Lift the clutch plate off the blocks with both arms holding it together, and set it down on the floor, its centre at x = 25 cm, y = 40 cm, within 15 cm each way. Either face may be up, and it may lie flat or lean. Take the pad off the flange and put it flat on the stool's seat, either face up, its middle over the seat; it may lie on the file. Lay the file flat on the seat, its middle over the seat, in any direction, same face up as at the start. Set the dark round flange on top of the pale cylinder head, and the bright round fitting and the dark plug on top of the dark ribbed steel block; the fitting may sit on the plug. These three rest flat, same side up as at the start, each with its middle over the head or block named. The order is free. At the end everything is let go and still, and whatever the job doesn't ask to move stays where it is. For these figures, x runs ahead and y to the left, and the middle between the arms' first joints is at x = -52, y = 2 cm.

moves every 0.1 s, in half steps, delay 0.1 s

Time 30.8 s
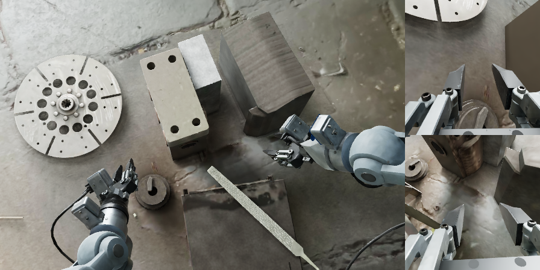C575 R539791325449581527555507583045e646675280 L454815320502565576579453538033e412709205

R539544508499490494500 L521498472485524519500e487486501
R531534510501494496500 L517496482491514512500
R528532513501494496500 L518492486493514511500
R532544514499490496500 L521500472485522519500
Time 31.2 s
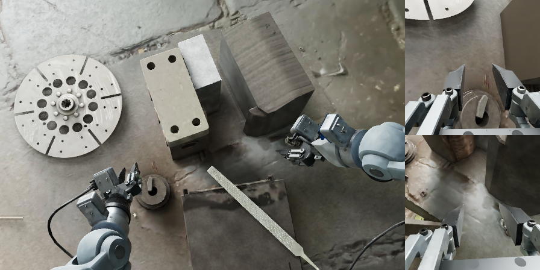C575 R546798327450583524550505586045e646675280 L457815315504571571589465530033e410707205

R528534513501496496500 L516498483491516512500
R527534517501496496500e495518497 L520494486493516511500
R531546518501490496500 L519500472487524519500
R527536515 L516498483491516512500
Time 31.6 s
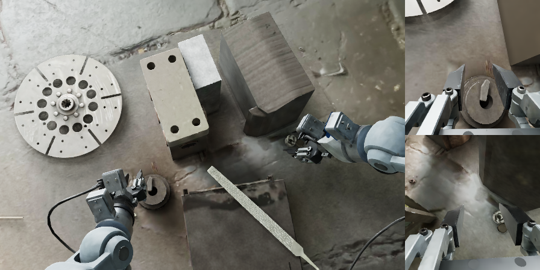C575 R553807331452585522545502589045e644678281 L461814311505577564596479518033e408704208

R523534516501498496500 L516498485491514510500
R518540513499494496500 L514502477488518516500
R520540511499494496500 L517498482490516514500
R515532514 L516502485490516514500
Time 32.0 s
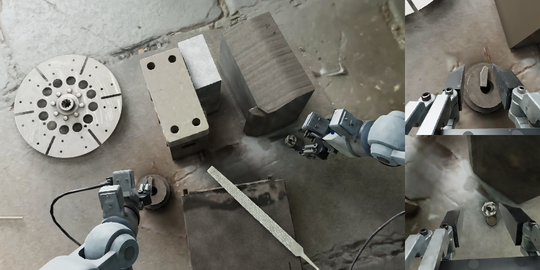C575 R557814334453586521542501591045e642681283 L463814308503582557599491508033e407703211

R507528512500498498500 L518506484491516512500
R504526507 L520504486493514511500
R503520503 L514504487494510509500
R502516500500498500500 L512508493495506505500
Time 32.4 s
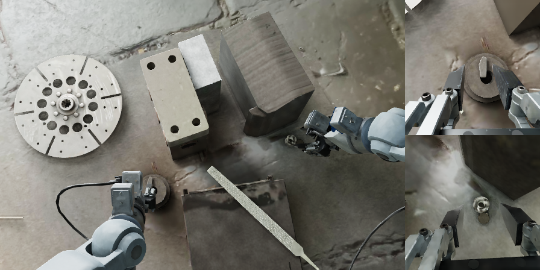C575 R559817336454586521542500591045e640683284 L465814306502585553600498500033e407703213

R499518498 L509512498497504503500
R495516497 L505516497497504503500
R497516497 L503516495497504503500
R499516498498498500500 L505514497497504503500
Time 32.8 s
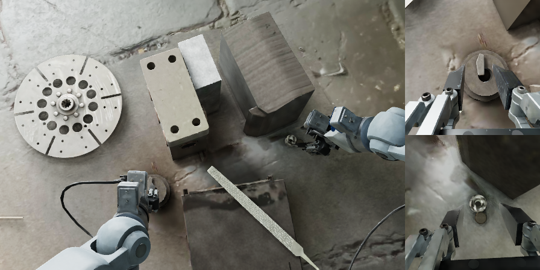C575 R559820337454586521541500591045e639685284 L466816306501585552600500497033e408704215

R497514495 L507514496
R497508497 L505508497
R495502497 L503506497
R495502497 L503504497
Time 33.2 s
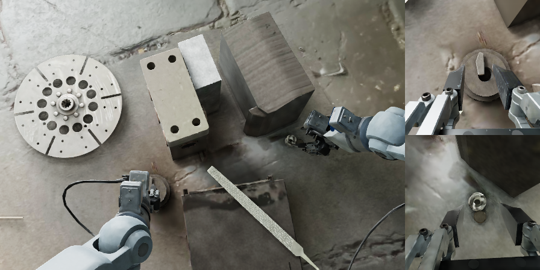C575 R560822337454587520540500591045e638686285 L466817306501586552600501496033e409705215

R495502497 L503504497
R493502494 L503504497
R495500497 L503504497
L503502497
L503502497
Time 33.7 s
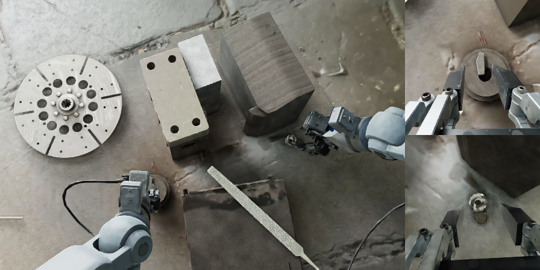C575 R559822336454587520540500592045e638686285 L467818306501586551600501496033e409705216

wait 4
L501506502
L503510505
L501510504
L499510506
L498512508
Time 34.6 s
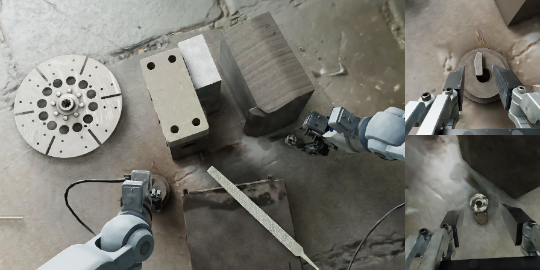C575 R559822336454587520540500592045e638686285 L467820307501586551600501496033e410706217

L500510508
L499510506
L500512508
L499512506
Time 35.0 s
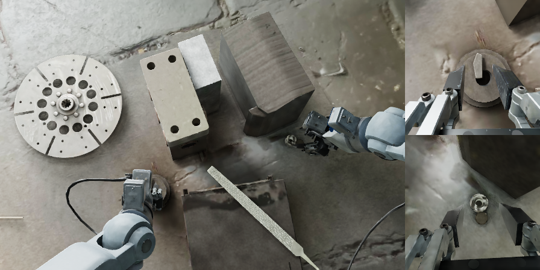C575 R559822336454587520540500592045e638686285 L468822308501586551600501496033e411707217

L499512506
L499512506
L499510506
L497512503
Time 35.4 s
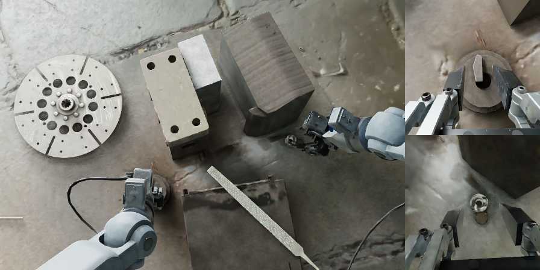C575 R559822336454587520540500592045e638686285 L468825308501586551600501496033e413708218

L497514503
L499512504
L499512504
L499512504
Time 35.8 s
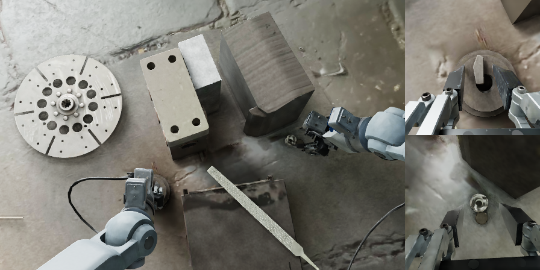C575 R559822336454587520540500592045e638686285 L468827310502586552600501496033e414710219

L498514501
L500500500
L500500500500500500500
hold
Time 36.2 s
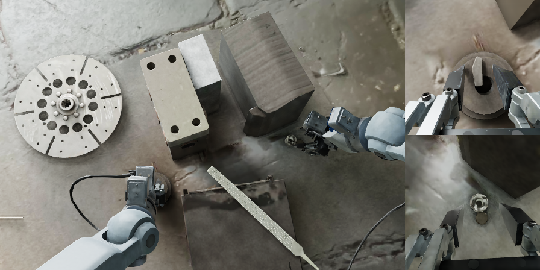C575 R559822336454587520540500592045e638686285 L469827311502585552600500495033e414710220

hold
L496502499500500500473
L496502499500500500473
L496502499500500502482
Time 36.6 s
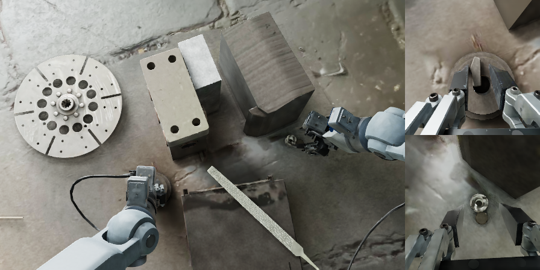C575 R559822336454587520540500592045e638686285 L469827311502585552600500495011e414710220

L496500499500500500495
L498500500500500500495
L498500500500500500495
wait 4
L500476500
L500452498
L506414501500504498490
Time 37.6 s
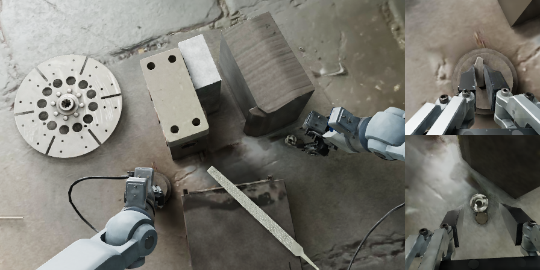C575 R559822336454587520540500592045e638686285 L468822309502586551600501495011e411706218

L512386503502508499490
L517374498504510499490
L528374488503514497490e464458469
L536380478503518497490e469458468
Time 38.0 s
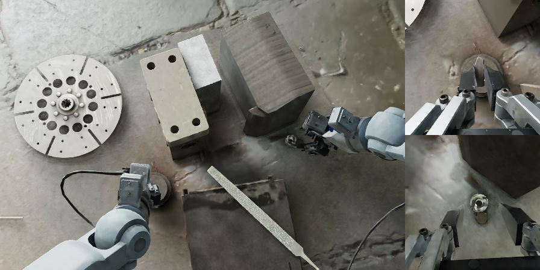C575 R559822336454587520540500592045e638686285 L469801307505586551599502488011e404699214

L542384471502518499490
L562400458500522498490
L575406457503526497490
L575436457502524499490
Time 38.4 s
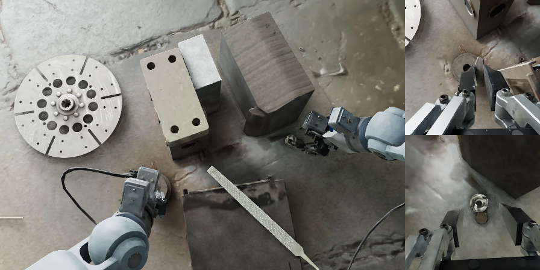C575 R559822336454587520540500592045e638686285 L479782298513586550596501473011e399692210

L568458465502520499490
L566470467500518498490e500494527
L544478480500512498490e497490530
L550486481500512498490
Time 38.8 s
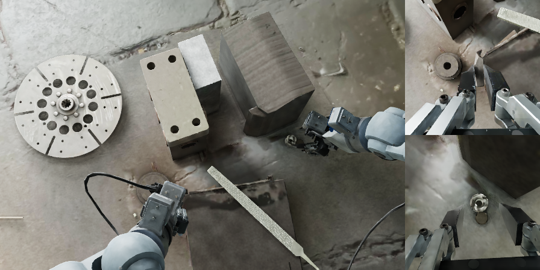C575 R559822336454587520540500592045e638686285 L490776291519586548592501462011e399692213

L562494476502514500490
L576494469500516498490
L551496476500510498490e507502539
L548504481500510498490e511502548
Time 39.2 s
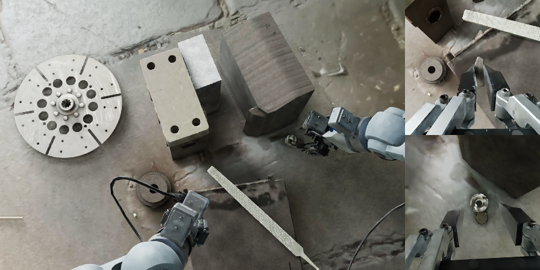C575 R559822336454587520540500592045e638686285 L501776285523586546589501454011e402695218

L558512481500514500490
L569516478500514500490
L543510486502508500490
L530522487500506500490e513504538
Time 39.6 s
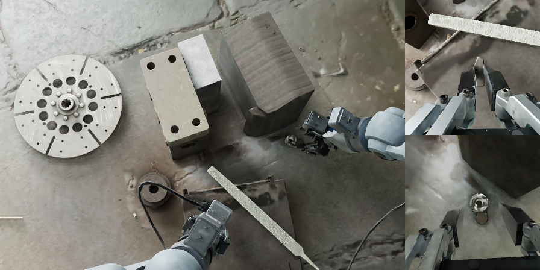C575 R559822336454587520540500592045e638686285 L512778282527586545585501447011e406698226

L529534491e517502547
L519532497
L506526499
L503512505500502498522
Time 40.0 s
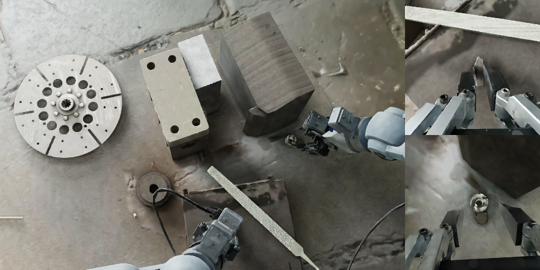C575 R559822336454587520540500592045e638686285 L515784280526586544584502446011e408699231

L506502501500502498522e500494510
L501498502502500500517
L501498504500500500505
L505496503
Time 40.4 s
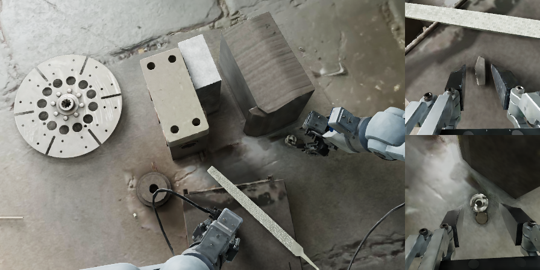C575 R559822336454587520540500592045e638686285 L515785280527586543584501445031e408699232

L505496505
L503498503
L499480498
L497464495
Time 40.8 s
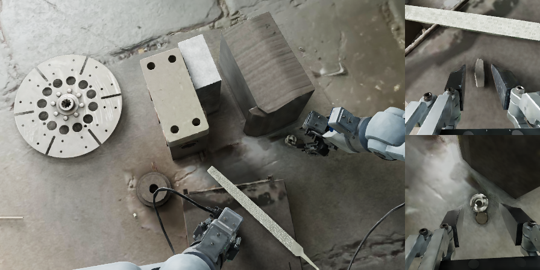C575 R559822336454587520540500592045e638686285 L516784280527586543584501445031e408698232

L497456495
L497456495e488474516
L499472498e492480517
L500488500
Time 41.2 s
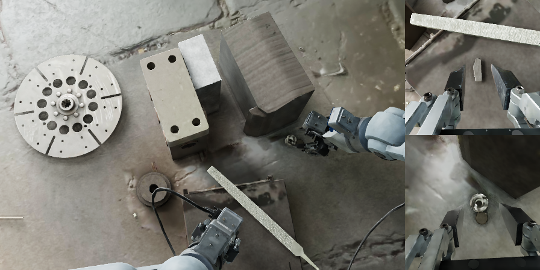C575 R559822336454587520540500592045e638686285 L515776279528585544584501445031e406695233

hold
hold
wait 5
R494512499
R490526500
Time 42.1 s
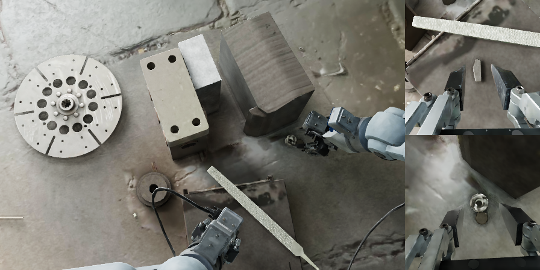C575 R558822336454587520540501592045e637687285 L515776279528586544584501445031e406695234

R494520501
R501518502
R501520504
R497522503
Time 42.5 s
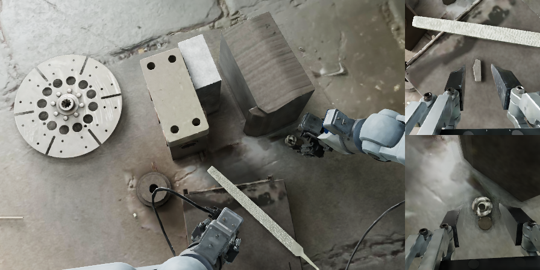C575 R556826336454586519540501592045e635690286 L515776279528586544584501445031e406695234

R501516502
R503514503
R502514500
R500514500
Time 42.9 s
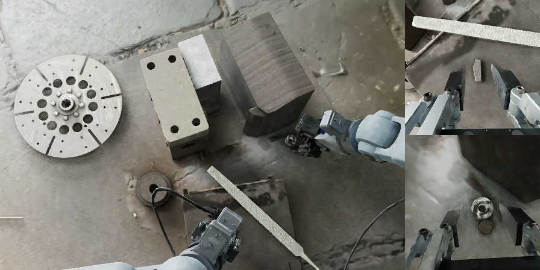C575 R556829337454586520540501592045e633692286 L515776279528586544584501445031e406695234

R500516500
R500514500
R502508499500498500460
R504504499500498500460
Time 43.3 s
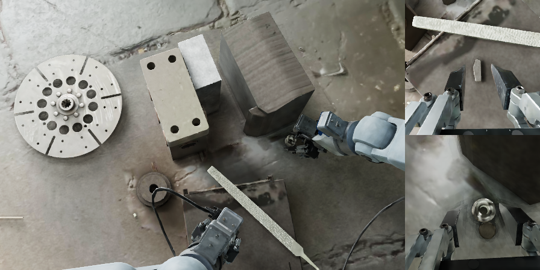C575 R555831337453586519540501592034e631693286 L515776279528586544584501445031e406695234

R506502501500500498466
R504502501500500498473
R504502501500500500473
R504502501500500500473
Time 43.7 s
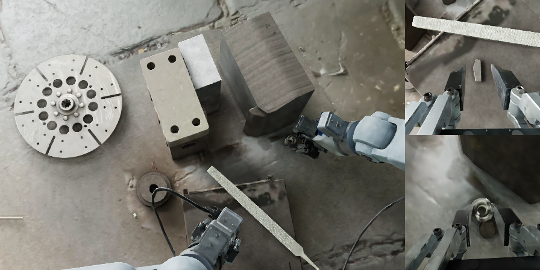C575 R555831337453586519539501592027e631694286 L515776279528586544584501445031e406695234

hold
hold
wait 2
R502476499 L483502504
R502452499 L465502508
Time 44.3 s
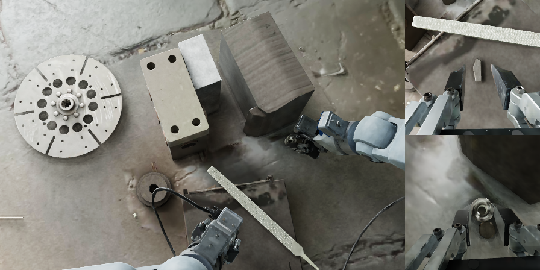C575 R556831336454587519539501592027e633692286 L514776279528586543584501445031e405693232

R497428505 L456500510
R490420506 L458500510
R488416505 L458500510e475456494
R488440505 L473500508e484464506
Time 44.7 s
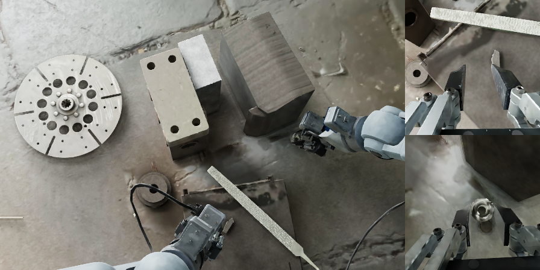C575 R557817335455587518539501592027e639684285 L505776281528586543584501445031e400686229

R488440505e525476481 L467502508
R493428502e530470477 L457504508
R495418503 L445504513
R490440500 L465502510
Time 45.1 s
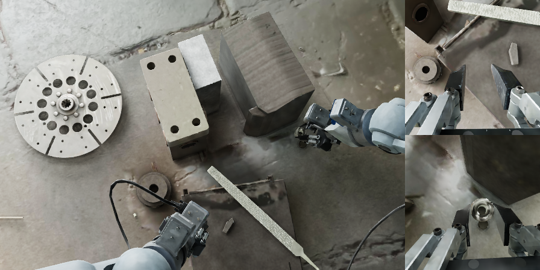C575 R558805335455587519540501592027e644678281 L497777282528586543584501445031e396679226

R489438501 L464504512
R496428501 L458506512
R497416505 L445510515
R491438504 L462506511
